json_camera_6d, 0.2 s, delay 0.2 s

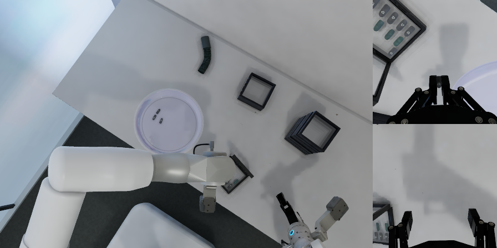R 307 246 1038, 8 -24 97, 63 77 14, 72. L 65 114 1072, 0 5 100, -100 -4 0, 6. Camera 1158, 0 -13 -99
{"right": {"position": [0.307, 0.246, 1.038], "rotation": [0.776, -0.593, -0.215, 0.625, 0.767, 0.142], "gripper": 0.072}, "left": {"position": [0.065, 0.114, 1.072], "rotation": [-0.038, 0.998, -0.047, -0.999, -0.038, 0.001], "gripper": 0.006}}

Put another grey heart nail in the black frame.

{"right": {"position": [0.307, 0.246, 1.038], "rotation": [0.776, -0.593, -0.215, 0.626, 0.767, 0.141], "gripper": 0.072}, "left": {"position": [0.095, 0.132, 1.078], "rotation": [-0.335, 0.942, -0.021, -0.942, -0.334, 0.037], "gripper": 0.004}}
